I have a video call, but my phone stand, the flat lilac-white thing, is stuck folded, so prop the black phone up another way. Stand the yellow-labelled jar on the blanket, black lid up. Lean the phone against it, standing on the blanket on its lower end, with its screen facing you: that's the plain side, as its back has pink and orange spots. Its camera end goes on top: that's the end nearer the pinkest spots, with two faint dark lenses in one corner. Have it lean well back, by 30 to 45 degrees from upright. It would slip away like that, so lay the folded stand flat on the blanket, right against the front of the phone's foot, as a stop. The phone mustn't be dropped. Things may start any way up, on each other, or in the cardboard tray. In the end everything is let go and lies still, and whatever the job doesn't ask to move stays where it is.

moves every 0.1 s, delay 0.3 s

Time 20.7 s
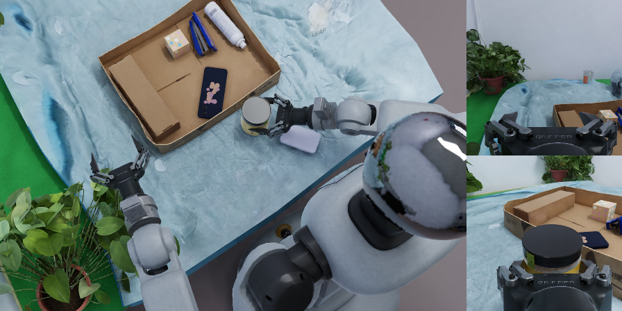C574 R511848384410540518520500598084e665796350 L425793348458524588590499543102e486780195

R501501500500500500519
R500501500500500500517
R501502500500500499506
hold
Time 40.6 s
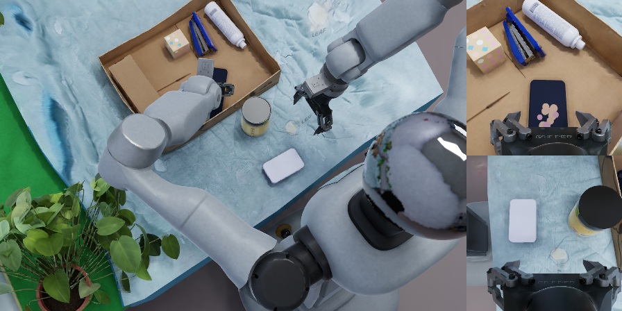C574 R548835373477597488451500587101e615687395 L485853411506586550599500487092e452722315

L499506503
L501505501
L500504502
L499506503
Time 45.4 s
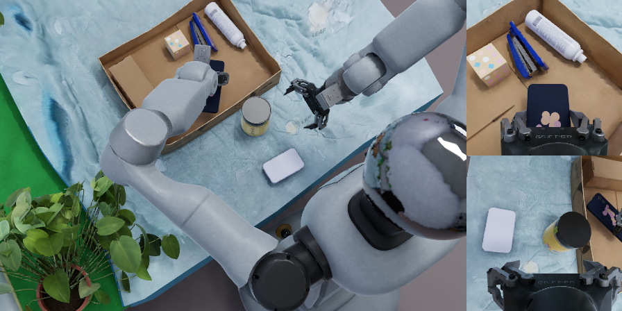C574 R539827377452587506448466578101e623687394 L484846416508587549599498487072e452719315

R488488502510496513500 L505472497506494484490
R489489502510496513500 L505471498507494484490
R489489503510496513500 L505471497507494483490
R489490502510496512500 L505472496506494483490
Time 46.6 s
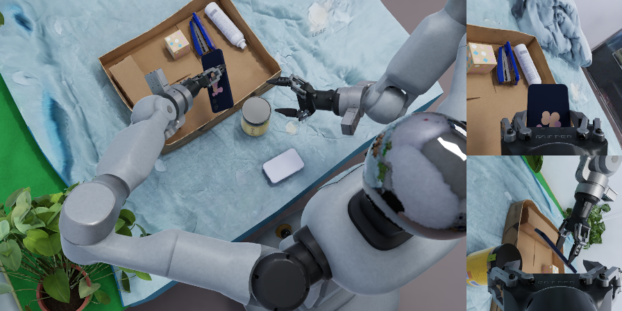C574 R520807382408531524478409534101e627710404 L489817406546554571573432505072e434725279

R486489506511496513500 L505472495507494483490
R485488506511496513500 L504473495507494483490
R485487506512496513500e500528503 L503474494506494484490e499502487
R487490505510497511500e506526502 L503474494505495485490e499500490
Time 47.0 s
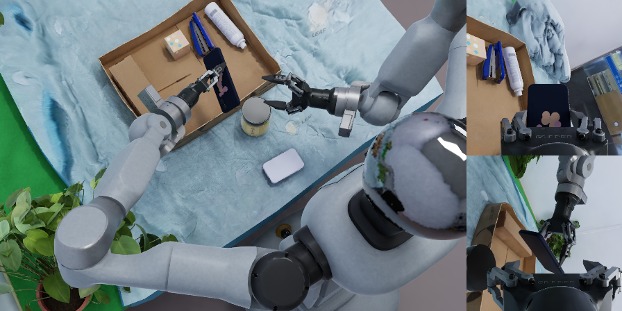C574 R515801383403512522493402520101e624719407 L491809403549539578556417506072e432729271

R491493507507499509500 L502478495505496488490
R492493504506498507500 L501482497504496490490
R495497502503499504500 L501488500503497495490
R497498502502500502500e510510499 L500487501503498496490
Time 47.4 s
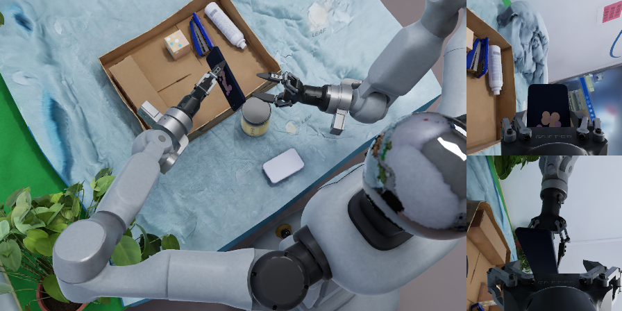C574 R509796385402490516510401504101e623728408 L492800399550520584533406503072e432731265

R498498501501499502500e513510498 L500486500503498495490e500497500
R499498504 L499487500503498495490e500496500
R498499502501500501500 L500489500503498496490
R498498501502500501500 L501489501503498496490
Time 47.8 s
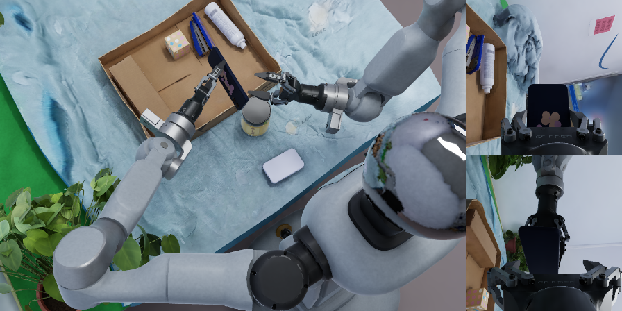C574 R508795385402486514514401501101e624732408 L493797398548514586524403502072e432733263

R499499501 L500491501502499498490
Re506506499 L498490501502499498490
Re507506499 L498488501502498497490
L499490502502499497490
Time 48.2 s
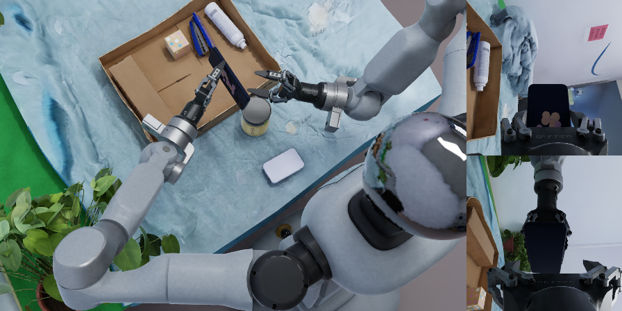C574 R508794386402485514515401499101e625733408 L494795397547510587519402501072e432733263

L500492503
L498493503
L498493503
L498493503
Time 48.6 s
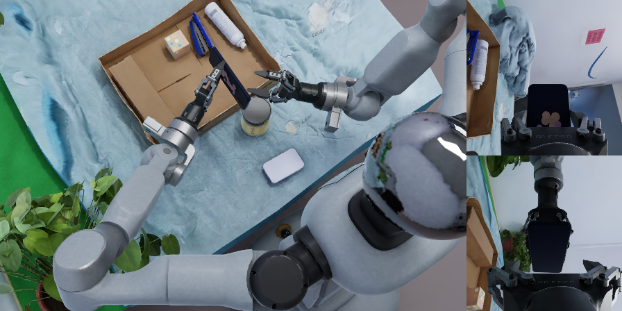C574 R508794386402485514516401499101e626734407 L494794396547508588515401501072e432733262

L498493504
L499495503
L499497502
L500498501
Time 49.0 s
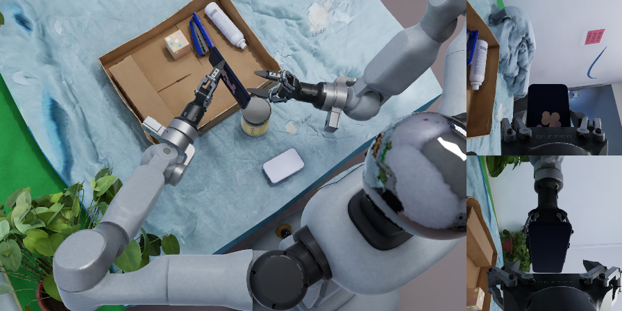C574 R508794386402484513516401499101e626734407 L494793397547507588515401500072e432733262

hold
hold
hold
hold
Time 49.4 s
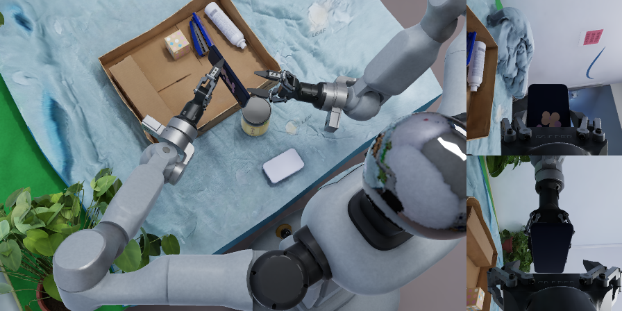C574 R508794386402484513516401499101e626734407 L493792397547507588515401500072e432733262

R496499499500499500490
R492498498500498500490
R484496497499497500493
R480495498499497500500
R484495499
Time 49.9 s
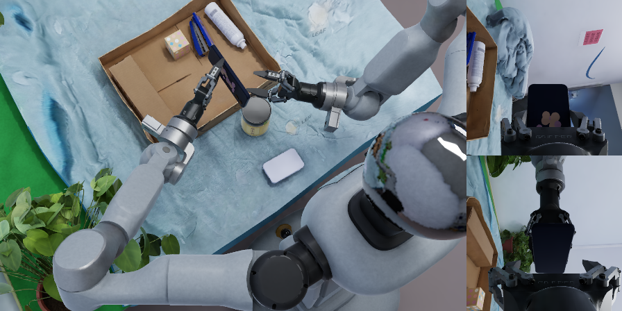C574 R506794385402485512515401499094e625734408 L493792397546507588516401500072e432733262

R487497500
R488498501
R489498500
R492498500500499500500
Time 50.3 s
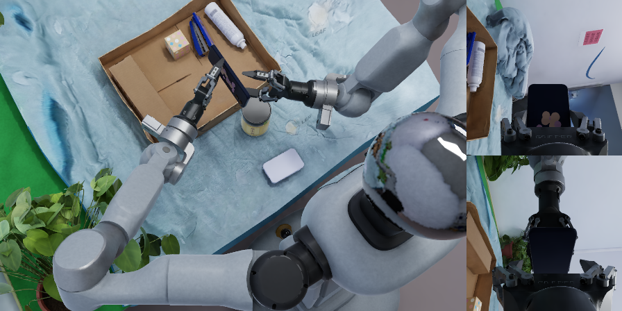C574 R500793385402485510515401501093e621733408 L493792397546507588516401500072e432733262

R493499499
R494499500
R494498500
R494499501
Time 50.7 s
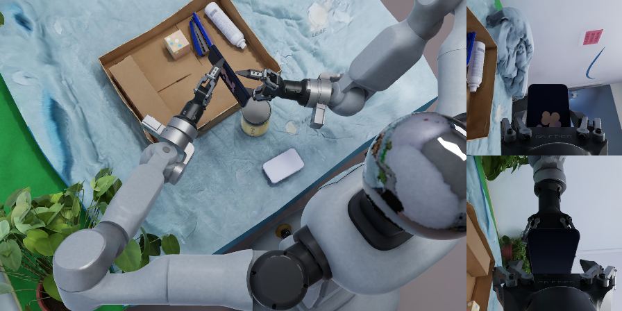C574 R497793385402485509515401501093e619733408 L493792397546507588516401500072e432733262

R494499500
R496499500e492496500
Re493496500
R500500499500499500460
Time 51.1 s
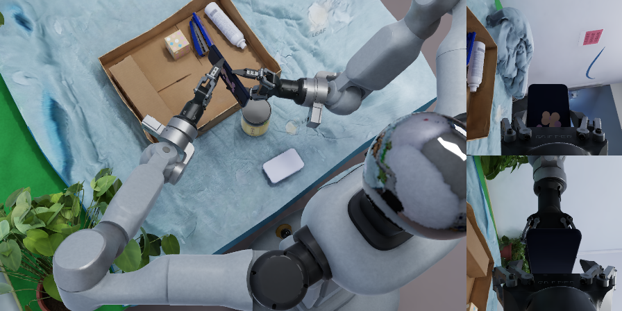C574 R494792386402485509515401500093e617733409 L493792397546507588516401500072e432733262

R501500500500500500460
R500500500500500500460
R500500499500500500460
R500500499500500500460
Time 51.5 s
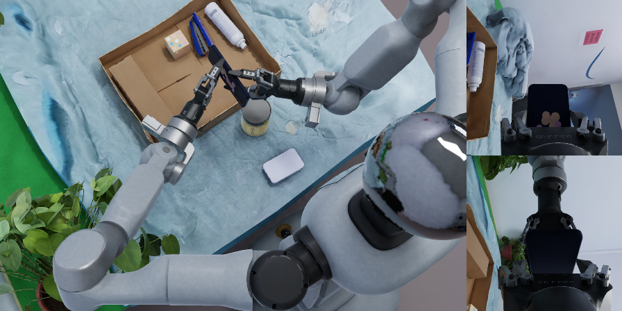C574 R494792386402485509516401501072e616732409 L493792397546507588516401500072e432733262

R500500500500500500460
hold
hold
hold
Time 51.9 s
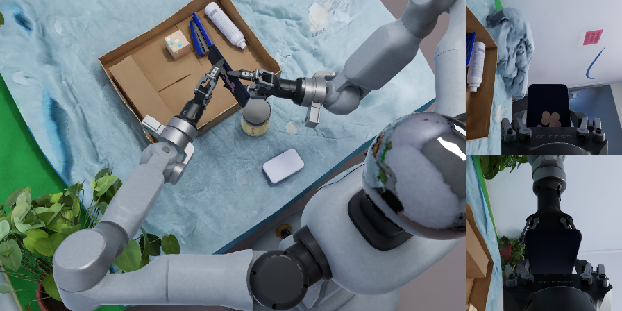C574 R494792386402485509516401501072e616732409 L493792397546507588516401500072e432733262

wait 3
L500500500500500500521
L500500500500500500521
L500500500500500500518
L500502499500500501505
L500503499
L500502499
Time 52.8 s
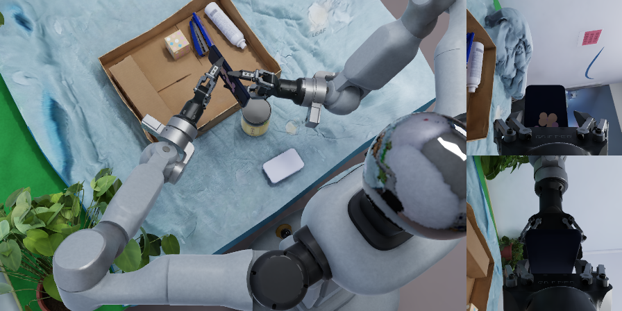C574 R494792386402485509515401501072e616732409 L493792398546506588516401499091e432733262

L500502499
L500502499
hold
L497501496
L495500492
L489499485
L486497480
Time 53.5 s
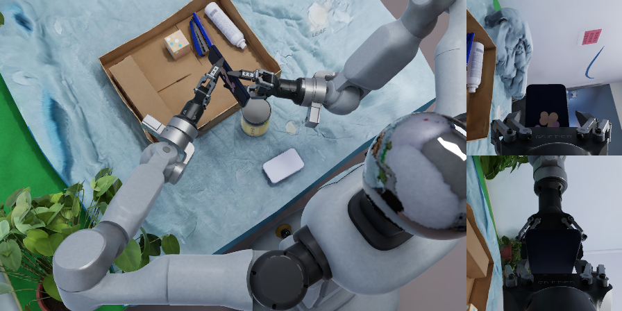C574 R494792386402485509515401501072e616732409 L493792397547507588516401499091e432733261

R501500499498501499490 L476498486500499499511
R501500499496501499490 L469498494500499499511
R503499498492503498490 L463498505500499501508
R504500499488505497490 L461499511e499494509
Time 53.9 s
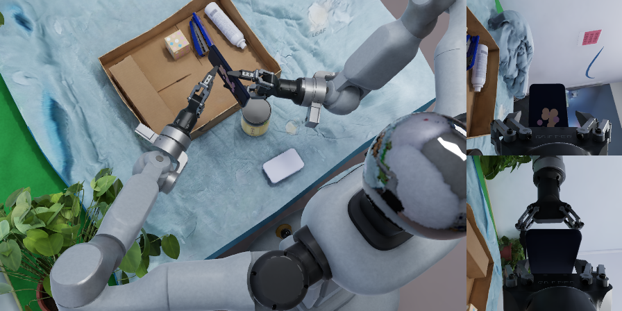C574 R494792386402485510515401501072e616732409 L489792391547507588516401499092e432732255

R503498496491503498490 L473499510e499495511
R503499496489503497490e502494500 L482501507
R505500497484505496490e504493499 L487501505
R506498494483506496490 L491500504
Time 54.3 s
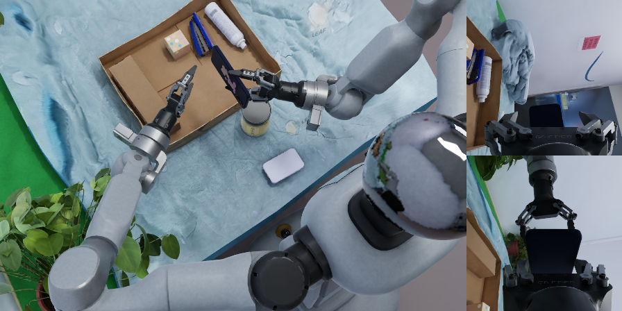C574 R495792385402490516512402513072e619732408 L475791393546507589516401499101e432731254

R506498494483506495490 L497499502
R505498494483505496490
R505498494482505497490
R506500494482506497490
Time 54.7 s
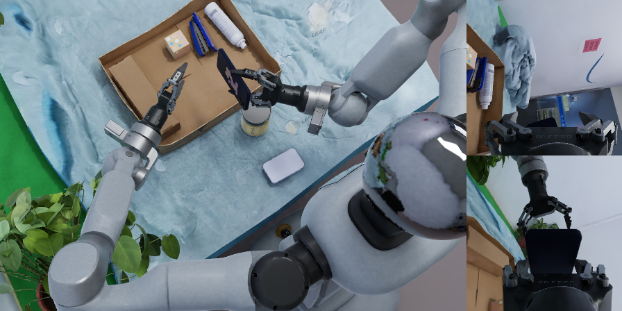C574 R497793385403502526508407535072e622731408 L471792394546507589517401499101e432730256

R506499494482506497490e507495499
R506500493482505496490e506493499
R505498493483504497490
R505499494483505498490
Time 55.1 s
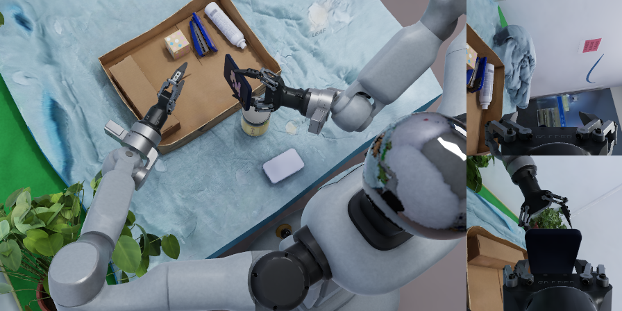C574 R500794384407515533508419558072e626730407 L471792394546507589517401500101e432730256

R505501494483506497490
R505501493483506497490
R506501493483506498490
R506502493483506498490
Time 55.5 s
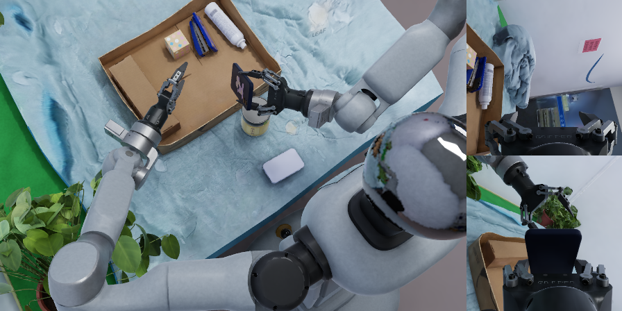C574 R502795382411528535509435575072e630729407 L472791394546507589516401499101e432730256

R506503493483506498490e504495499
R506502493483507498490e501495499
R506502494484508497490
R506502494484509498490
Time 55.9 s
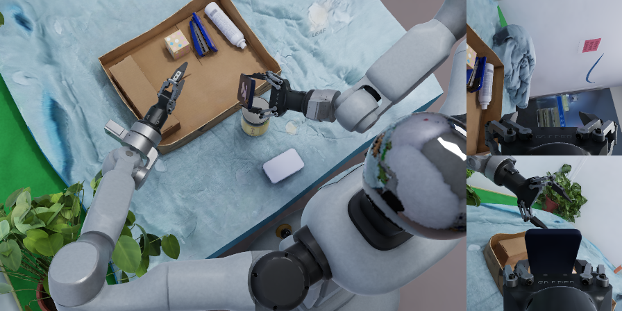C574 R505798380416541535516456588072e633729406 L472791394546507589516401499101e432730256

R506503494485509498490
R507505493485509497490
R507505493485510497490
R507506492486511497490e488497503
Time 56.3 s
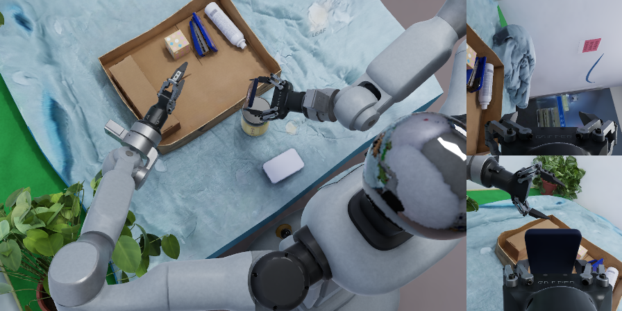C574 R508800379422551535525474593072e633729406 L472791394546507589516401499101e432730256

R507507492487511497490e484495503
R507507492488511496490
R507508493489512495490
R506509493490513495490
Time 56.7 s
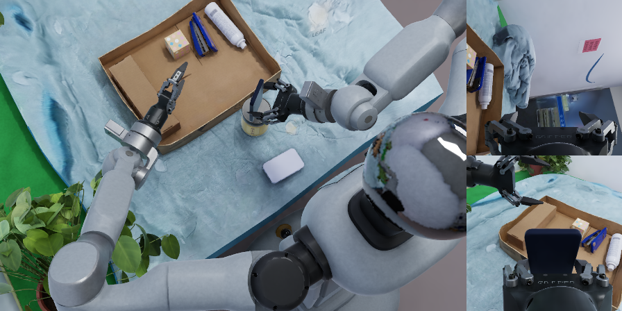C574 R512804377431563535540493591072e630729406 L472791394546507589516401499101e432730256

R507510493490513495490
R507511492490513494490e472488502
R507512493491514493490e468482501
R507512496493513492490
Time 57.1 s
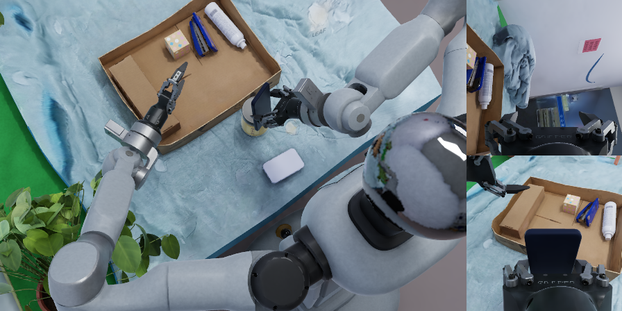C574 R516808374445575536559504581072e621729408 L472791394546507589516401499101e432730256

R508514495492513491490
R507515494492513491490e471489498
R507517494493513491490e470486497
R506521498495511491490
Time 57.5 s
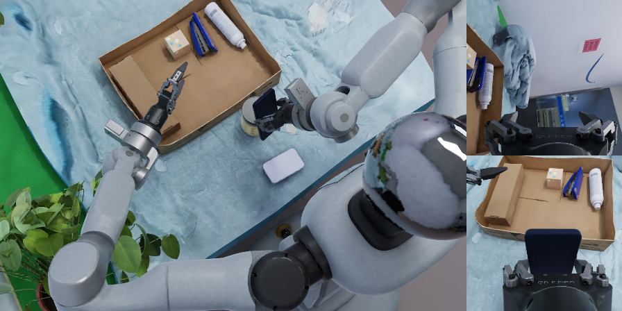C574 R521814371462586535575506566072e610726408 L472791394546507589516401499101e432730256

R507527497495510491490
R506532497497506495490
R503531499499503498490e486505498
R504528498e487500498
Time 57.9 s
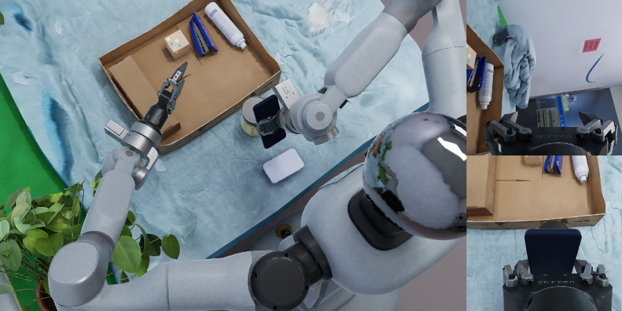C574 R523821369477592533584502553072e601725408 L472791394546507589516401499101e432730256

R502515500
R502513501
R501514500501500500490
R502515500e491501498
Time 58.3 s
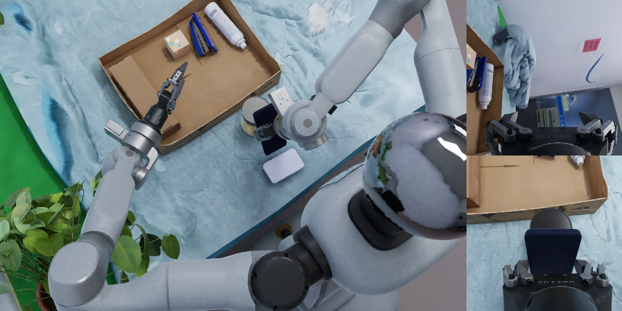C574 R524832369482593532587500549072e595728407 L472791394546507589516401499101e432730256

R502512499
R502509501501500500490
R501508500
R502507498
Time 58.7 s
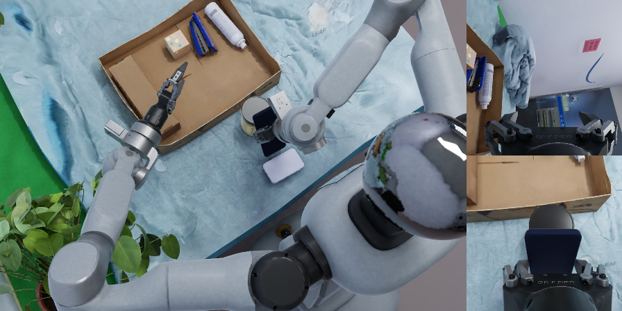C574 R524837369481593533587500550072e593729407 L472791394546507589516401499101e432730256

R501506499
R500507500501500501490
R501508500
R503507498
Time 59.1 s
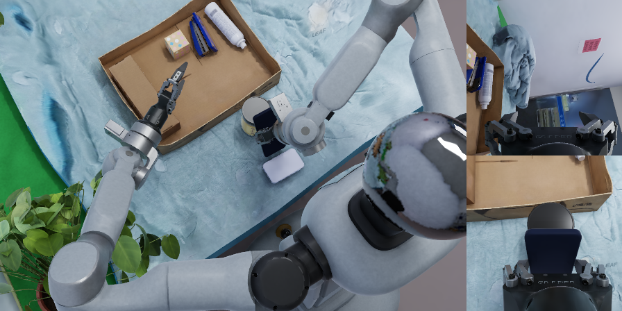C574 R524839369481592534587500549072e591730407 L472791394546507589516401499101e432730256

R501504499
R501502499
R501502499
R501502499
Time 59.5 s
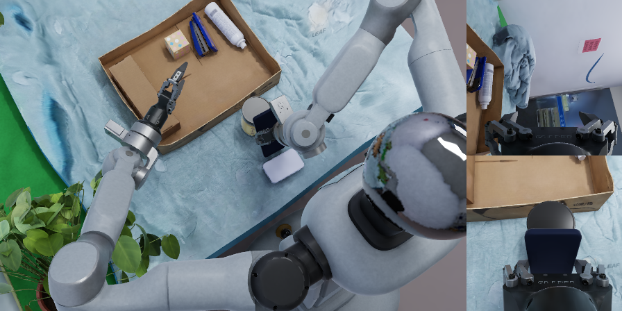C574 R524840369480592535587500549072e591731407 L472791394546507589516401499101e432730256

R501502499
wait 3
R500503500
R500505500
R500504500
R500503500
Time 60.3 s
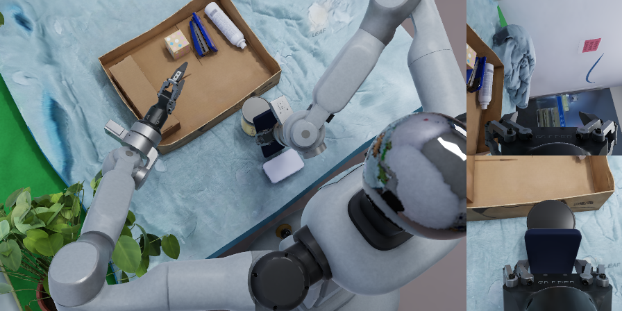C574 R524841369480592535587500549072e590731406 L472791394546507589516401499101e432730256

R500503500
R500504500
R500504500e496498499
R500503500e496497499
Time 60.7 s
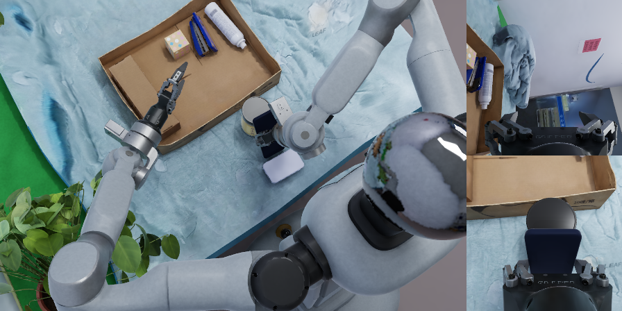C574 R524842369480592535587500549072e590732406 L472791394546507589516401499101e432730256

R500502501
R500503501
R500503501
R500503500
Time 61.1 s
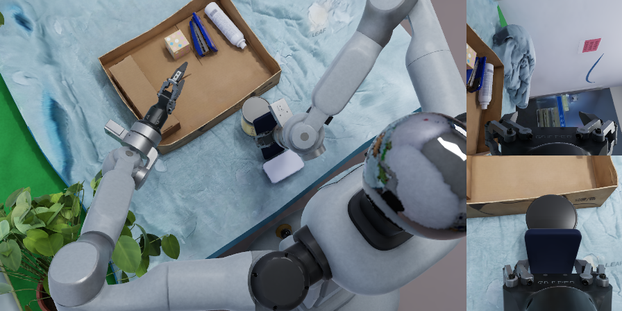C574 R524844369480592534587500550072e589732406 L472791394546507589516401499101e432730256

R499503500
R500500500
R500500500
hold
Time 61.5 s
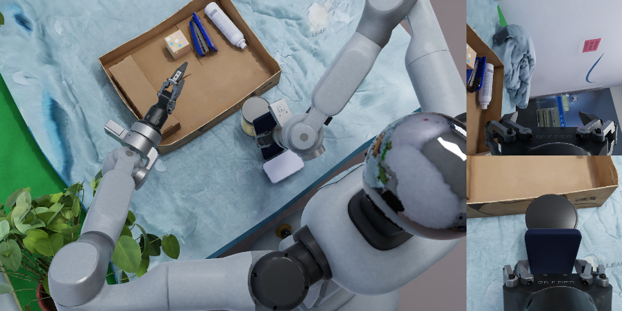C574 R524845369480592535587500549072e589732406 L472791394546507589516401499101e432730256

hold
R501501499499500499490
R501501499498500499490
R501502499496500498490
R502503499494500497490
R501502499494501497490
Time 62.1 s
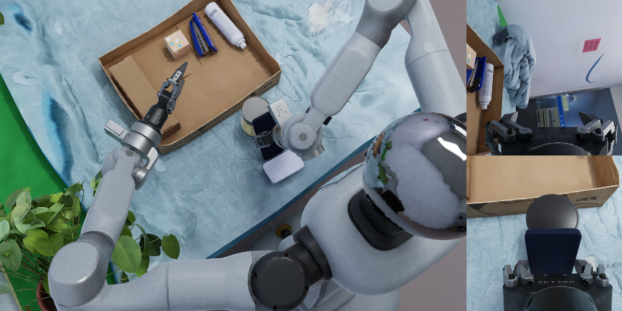C574 R524845369480592534587500550072e589732406 L472791394546507589516401499101e432730256

R501502499495501497490
R499501499496500498490
R499501500496500498490
hold
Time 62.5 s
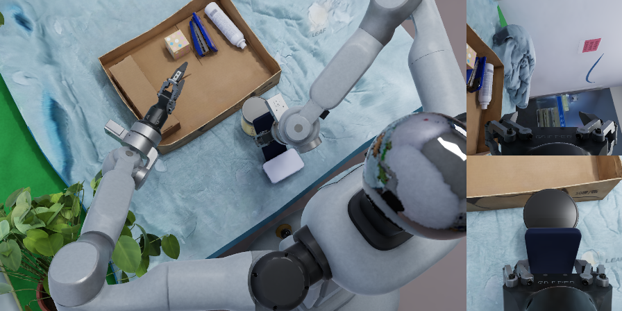C574 R525847368485595526587500550072e592733407 L472791394546507589516401499101e432730256

R498499501
R498499500500500501521
R498499500500500501521
R499500499500500500518
